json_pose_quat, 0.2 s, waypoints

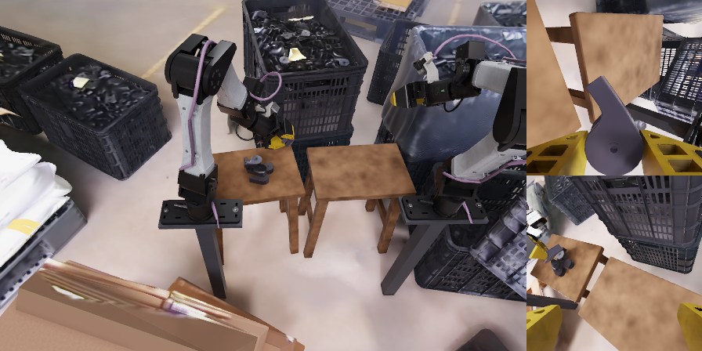R 278 -241 677, 47 64 -60, 54 -75 -38, 85. L 257 78 545, 7 -75 -66, -3 -66 75, 36. Camera -521 161 1332, 63 -1 -78, -2 -100 0
{"right": {"position": [0.278, -0.241, 0.677], "rotation": [0.293, -0.874, -0.193, -0.336], "gripper": 0.085}, "left": {"position": [0.257, 0.078, 0.545], "rotation": [0.413, 0.910, -0.001, 0.039], "gripper": 0.036}}

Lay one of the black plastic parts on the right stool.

{"right": {"position": [0.285, -0.206, 0.660], "rotation": [0.369, -0.804, -0.264, -0.383]}, "left": {"position": [0.275, 0.024, 0.569], "rotation": [0.530, 0.847, 0.037, 0.011], "gripper": 0.030}}
